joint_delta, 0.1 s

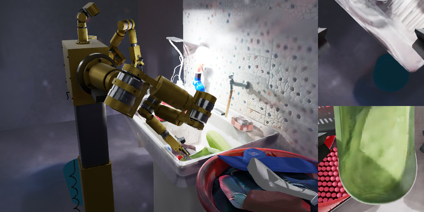R joints -35 74 -4 -114 17 113 115, 400 -274 118, 65 -10 -75, -16 -99 0, 91. L joints 7 31 -51 -106 -96 127 -17, 384 518 367, 11 -10 -99, -71 -70 -1, 88. Camera -240 -1392 881, 35 87 -34, 93 -38 0

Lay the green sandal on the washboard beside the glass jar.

R506502494505506495505459 L498501499499499499499502
